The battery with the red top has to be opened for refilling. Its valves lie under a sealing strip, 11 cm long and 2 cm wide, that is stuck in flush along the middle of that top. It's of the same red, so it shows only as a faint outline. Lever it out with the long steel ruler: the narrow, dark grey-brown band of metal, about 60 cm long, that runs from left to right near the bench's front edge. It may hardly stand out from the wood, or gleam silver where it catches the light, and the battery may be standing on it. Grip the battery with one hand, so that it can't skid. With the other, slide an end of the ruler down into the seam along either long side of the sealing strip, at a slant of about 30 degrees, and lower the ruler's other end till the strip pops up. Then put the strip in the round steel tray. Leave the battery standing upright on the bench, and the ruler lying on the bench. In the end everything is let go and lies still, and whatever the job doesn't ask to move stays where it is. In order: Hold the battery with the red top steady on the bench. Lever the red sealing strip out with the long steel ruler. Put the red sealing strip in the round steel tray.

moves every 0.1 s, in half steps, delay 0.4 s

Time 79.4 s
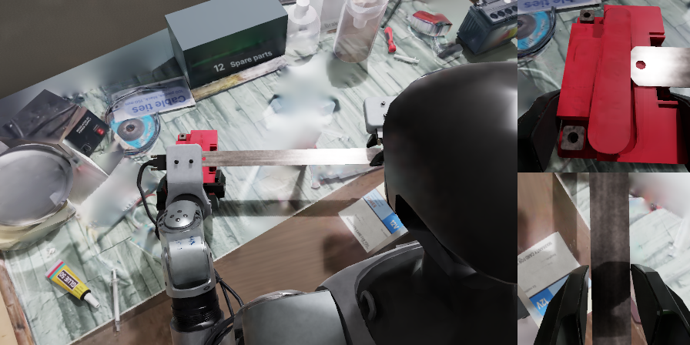C562 R545652337452587501502500600028e600587317 L473658334499557582600500501069e484642258

R503502497
R503502499
hold
hold
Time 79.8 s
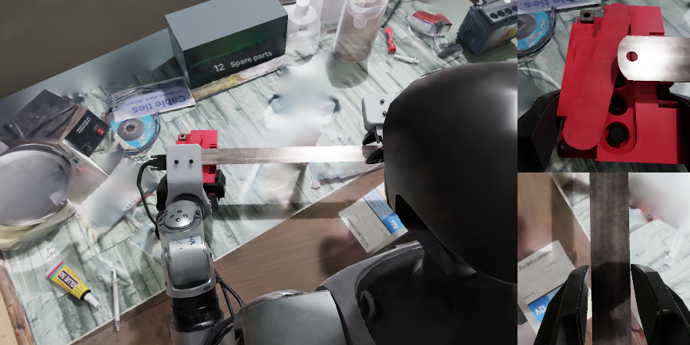C562 R543650337449586501500499600028e600587316 L473658334499557582600500501069e484642258

hold
hold
R516498503
R529496508501498498490
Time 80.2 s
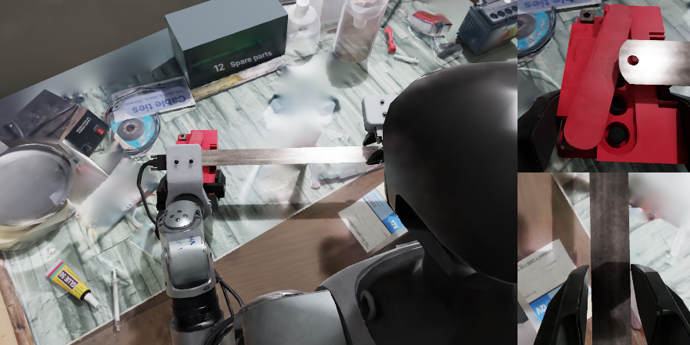C562 R543650337449586501500499600028e600587316 L473658334499557582600500501069e484642258

R559490518501492496490 L501502498500500500514
R585488524500488494490 L501502498500500500514
R595498517501484492490 L501496498501500498511
R589510500500478494490 L499470510510502501500
R548542463499468496490 L499464502510502501500
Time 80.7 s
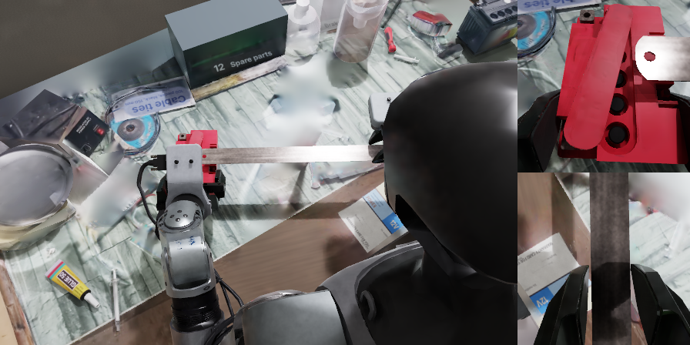C562 R547649338450586499498500600028e602586314 L473659334499558581600500501070e484642258

R512564439501462496490 L500462494508502503500
R461570428501464498490 L502452488506504502500
R427566434500470500490 L501448484506504502500
R396558444499480502490e454558550 L498446487504512506490
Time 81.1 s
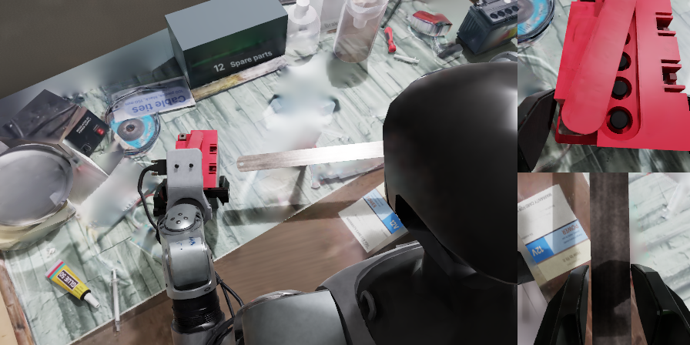C562 R563652337454588493486500599028e606587311 L473659332499560580600499503081e484642257

R387554454498488499490e436568552 L494448492503520509490
R393540468500494500490 L491450497501528511480
R407528482504496501490 L487454500500530513485
R444526490 L492468506501528509479
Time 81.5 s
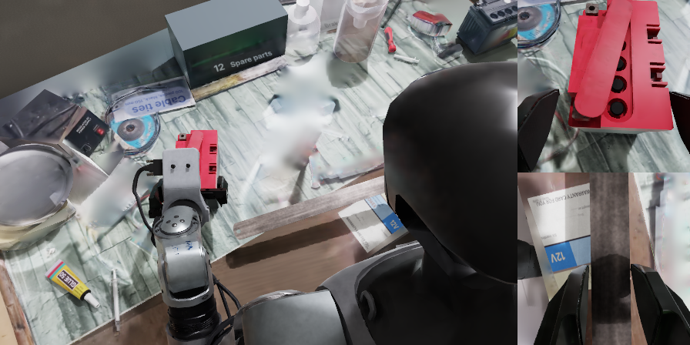C562 R548664325456588483467502594028e600594316 L472653328501561579600501499075e480639257

R462522494500500500490 L496476513504524508486e463460490
R477522494 L498492518503516503482e477474494
R477522492499498502490 L503500522504510501488
R480520491 L502502520506504500490
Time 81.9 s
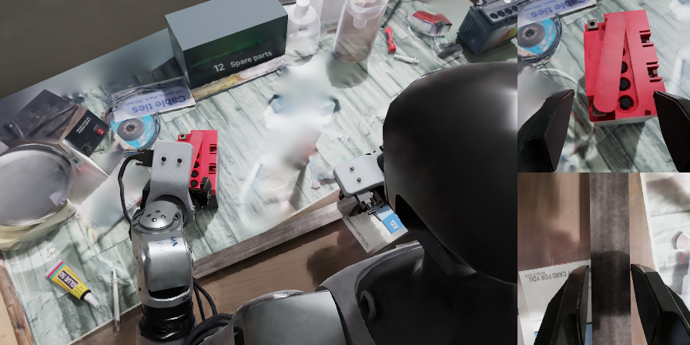C562 R533670321455588482463501593028e591602321 L470648328508564577598508483049e473634256

R481520494499498504490 L500498519508502503495
R489512494 L497492514508502503500
R497508497 L497490509506502502500
R501506496 L497486508506502502500
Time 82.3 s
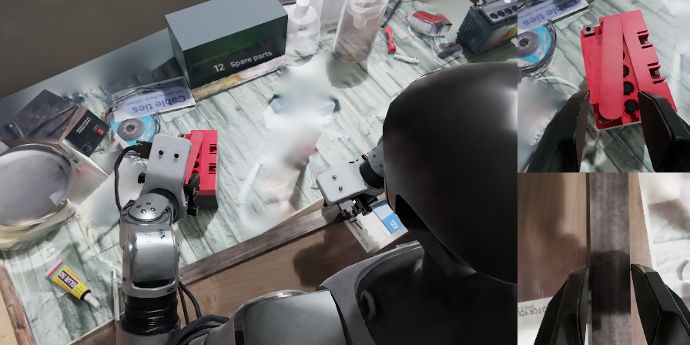C562 R529673320455587481463501593028e587606322 L470649329512564575597507478033e470631256

R501506496 L497486508506502502500
R501506496 L497486508506502502500
R502506494 L497484508506502502500
R504506495 L498486506
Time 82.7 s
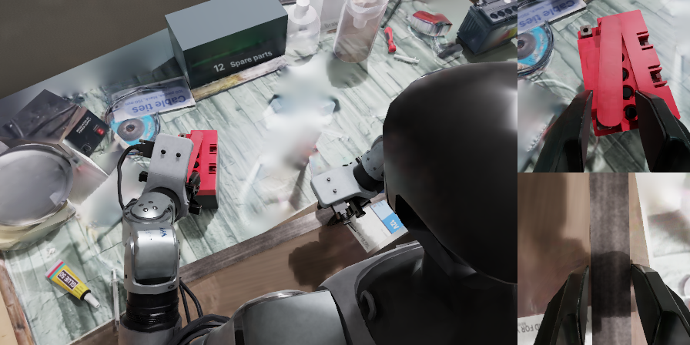C562 R527674319453586480463501593028e586607322 L470650330512564576597507478031e470631256

R504504495 L497490503
R504504495 L499494502
R504504495
R504504495
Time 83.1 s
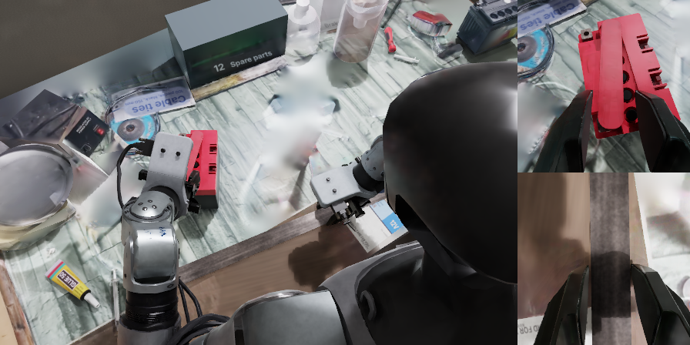C562 R527674319453586481463501593028e585607322 L470649331512563577597508477031e470631256

R504504495
R504504495
R504504495499498497518 L499512502
R504504495499498497518 L499524502500502500500
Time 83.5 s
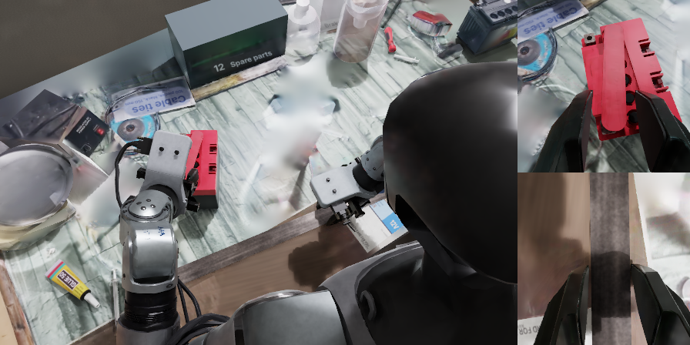C562 R527674319453586481463500593028e585607322 L470648331512562577597509477031e470631256

R503492497499500497518 L502528501
R504480501501502498506 L503526499
R505452504499504502512 L502520501
R500426506497504508510 L500520500
R509414518493516527518 L501514498
R520418523488528542514 L501510498
